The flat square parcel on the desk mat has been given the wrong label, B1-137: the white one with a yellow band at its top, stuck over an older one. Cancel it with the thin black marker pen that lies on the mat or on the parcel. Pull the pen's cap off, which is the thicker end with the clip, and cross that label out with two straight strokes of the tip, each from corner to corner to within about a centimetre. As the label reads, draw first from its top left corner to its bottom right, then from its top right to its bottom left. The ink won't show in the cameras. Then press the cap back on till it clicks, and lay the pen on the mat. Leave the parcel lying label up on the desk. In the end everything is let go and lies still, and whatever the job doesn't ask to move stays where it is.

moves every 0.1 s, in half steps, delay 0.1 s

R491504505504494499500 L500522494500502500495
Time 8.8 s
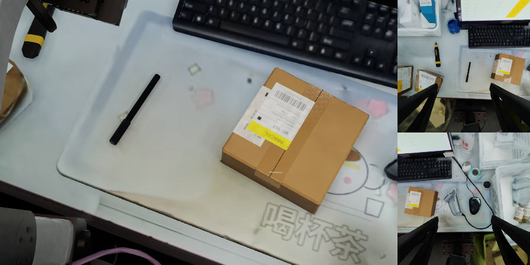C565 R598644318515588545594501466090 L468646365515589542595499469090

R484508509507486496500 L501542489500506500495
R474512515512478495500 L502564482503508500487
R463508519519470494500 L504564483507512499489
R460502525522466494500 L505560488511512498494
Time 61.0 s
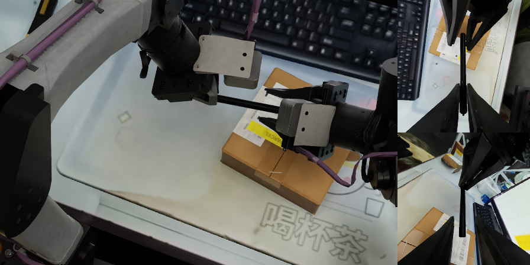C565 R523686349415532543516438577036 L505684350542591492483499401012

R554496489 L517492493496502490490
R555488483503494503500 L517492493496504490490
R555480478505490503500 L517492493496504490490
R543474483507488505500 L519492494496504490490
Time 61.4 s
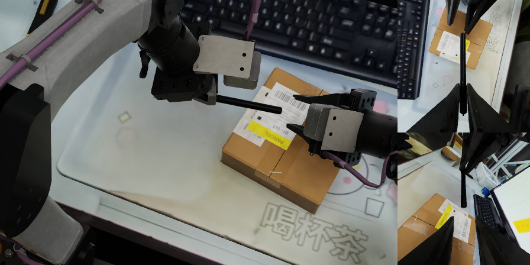C565 R535689347417535545518441578036 L505684350541591492483499401012

R553460493510498505500 L519492494498502489490
R553452496510502505500 L519492494498502489490
R548450497507504505500 L519492494498502489490
R562442506508510503500 L503500497496502487490
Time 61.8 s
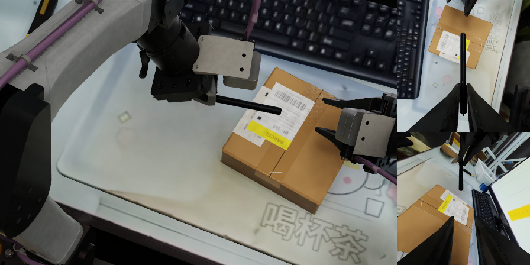C565 R544688347419534548521440577036 L504684350541591492483499401012

R562436509508514503500 L487508501496502487490
R558440508507514505500 L480512499495502486490
R534450505507506505500 L469518498497502484490
R508460503507498505500 L459522499497504481490
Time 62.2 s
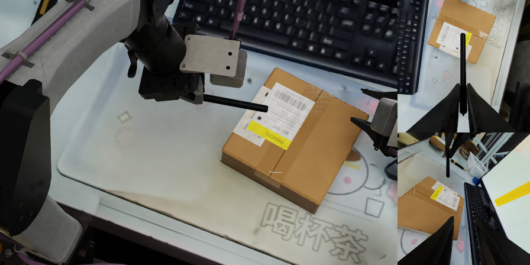C565 R556683348426534557529439574036 L498687351540591492486498401012

R494466500507494505500 L449526503497504479490
R494468500507494505500 L473512500500506479490
R494468500507494505500 L477514502501508477490
R494468502507496505500 L473520503500508476490
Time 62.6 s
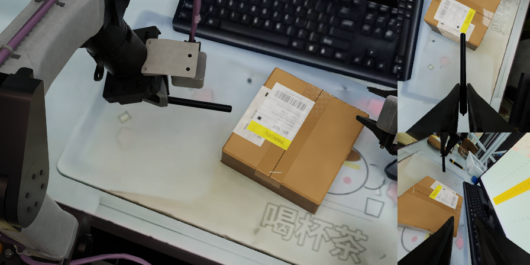C565 R556683348425534557529440574036 L487691353541591493488498401012

R494468502508496503500 L459528505499506474490
R496468504508496503500 L473522503498506477490
R496466504508496503500 L487532501500508476490
R496466504508496503500 L493544501501508477490
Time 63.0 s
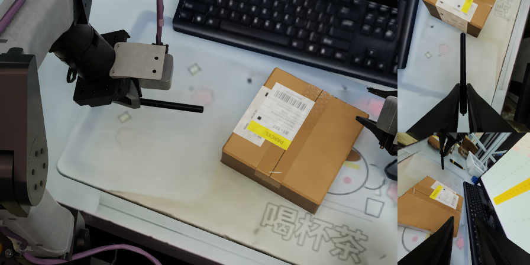C565 R556683348425534557529440575036 L477696355543590493488497401012

R496468504508496503500 L497546500500506476490
R496466504508496503500 L503550503503504479490
R496466504508496503500 L517542507505504479490
R496466504508496503500 L524540506504504480490
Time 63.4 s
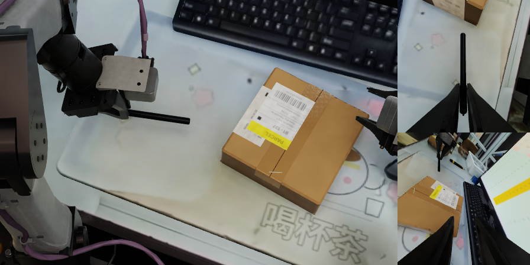C565 R556683348425534557529440575036 L473705354544589490487496401012

R496468504508496503500 L527526506504502480490
R496466504508496503500 L527520506504500480490
R496468504508496503500 L527518503504500480490
R496472504507496505500 L527518500501498480490
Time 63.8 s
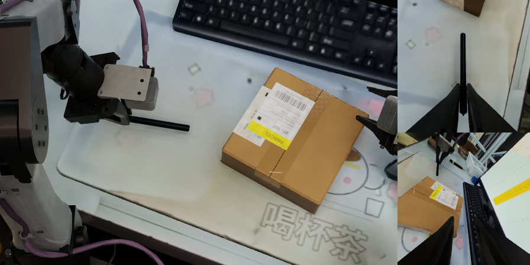C565 R556683348425534557529439574036 L473710355544589491485497401012

R497472503505496503500 L527518500500498482490
R497474503505496503500 L527514500501498480490
R497474503505496503500 L527512500501498480490
R496476501505496503500 L527514497500498482490
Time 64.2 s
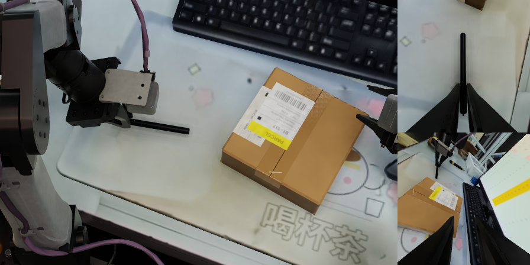C565 R556682348425533557529439574036 L473714355544589492485498401012

R496478501505496503500 L527510497498498480490
R497478503505498503500 L526506496498498483490
R497478503505498503500 L523504496499500484490
R497478503505498503500 L520502495499500487490
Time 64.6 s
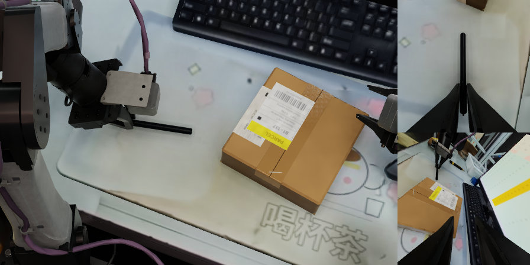C565 R556682348425533557529439574036 L474715355546588492485498401012

R496478501505496503500 L520502495499500487490
R496478501505496503500 L519502494498498486490
R496480501504498502500 L519502494498498486490
R499482501 L519502494498500486490
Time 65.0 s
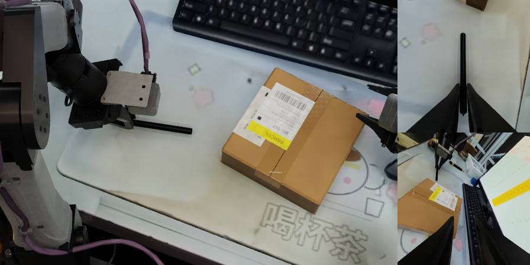C565 R556681348424533556529439574036 L474715355546588492485499401012

R499482501 L519502494499500487490
R499484501 L519502494499500487490
R499486501 L519502494498498489490
R499486501 L519502494498498489490
R499486501 L519502494496498487490
R499486501 L519502494496498487490
R499486501 L519502494498498489490
R499486501 L519502494496498487490
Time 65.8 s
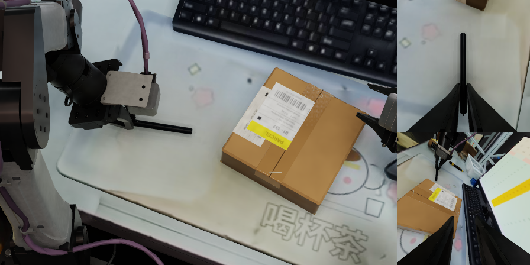C565 R556681348424532557529438573036 L474715355547588492485499401012

R499488501 L519502494496498487490
R499494501 L519502494498498489490
L519502494498498489490
L519502494498498489490
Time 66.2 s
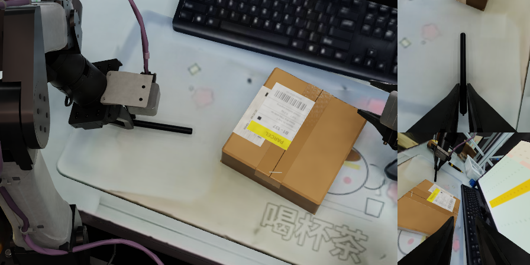C565 R556679348424532557529438573036 L474715355547588492485499401012

L519502494498498489490
L519502494498500489490
L517500493498498489490
L516500494498500489490
L516500494498500489490
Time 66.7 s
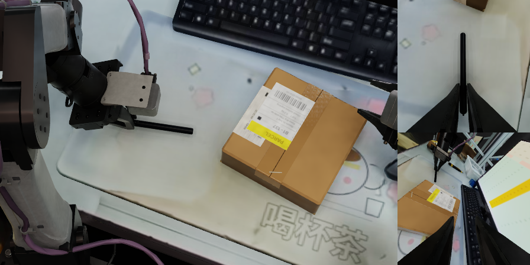C565 R556679349424531557529438573036 L474715355548588492485499401012

L516500494496500490490
L516500494496498490490
L516498494496498490520
L514496495496498490520
L516486494496500490517
L516476494496500490500
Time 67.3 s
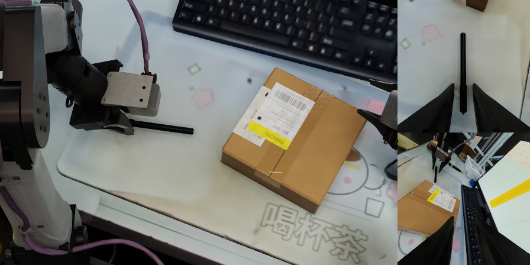C565 R556679348424531557529438573036 L474715355548588492485499401031

L514450495496500490506
L511424498499498490505
L508394503502498490514
L506376500502498490512
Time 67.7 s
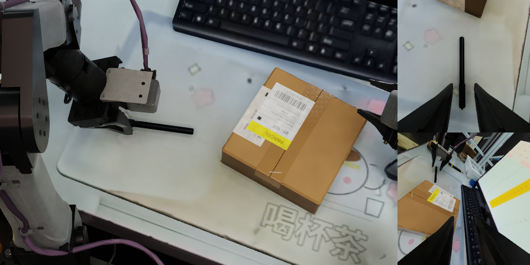C565 R556679348424531557529438573036 L474708356548588492485499401041

L505372493496500490519
L505374485494500490513
L507412478491500490507
L510446475492500491500
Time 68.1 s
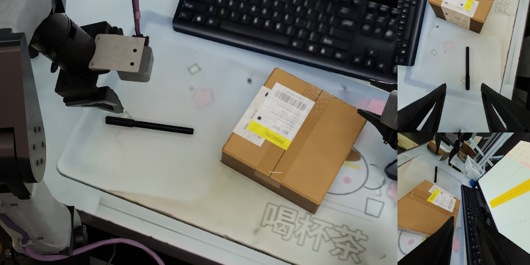C565 R556679348424531557529438573036 L473693358548588495486502401060

L513472475492500491500
L512480484496500490500
L513480491499500490500
L513480494500500492500
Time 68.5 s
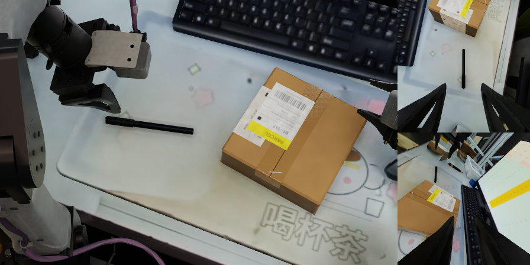C565 R556679348424531557529438573036 L472690356548587491486498401060

L513480496500500492500
L513480496502500490500
L513480496502500490500
L511482498502500490500
L513482496502500490500
L513480496502500490500
L513482496502500490500
L513482496502500490500
L513482496502500490500
L513482496502500490500
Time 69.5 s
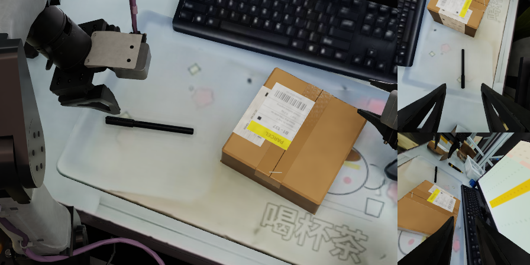C565 R556679348424531557529438573036 L472690356548587491486497401060

L513482496502500490500
L513482499502500490500
L511484501502500493500
L510488502500498494500
L507490505
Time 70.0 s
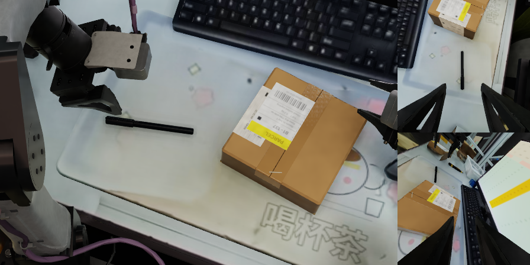C565 R556679348424531557529438573036 L473689355550586490485497401060

L507490505
L507490505
L505490506
L505490506
L505490506
L505492506
L505492506
L504492504
L504494504
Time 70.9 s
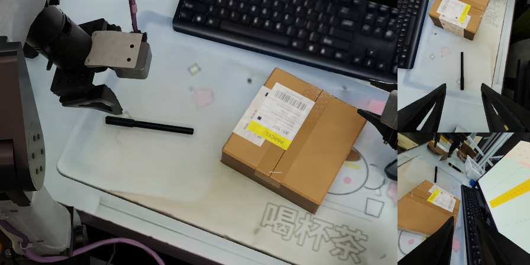C565 R556679348424531557529438573036 L473689355550586490485497401060

L504494504
L504494504
L504494504
L504494504
L503494503
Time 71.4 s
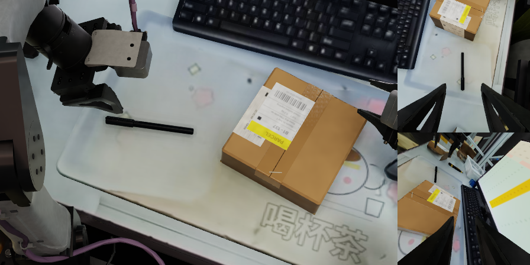C565 R556679348424531557529438573036 L474689355551586491485498401060

done
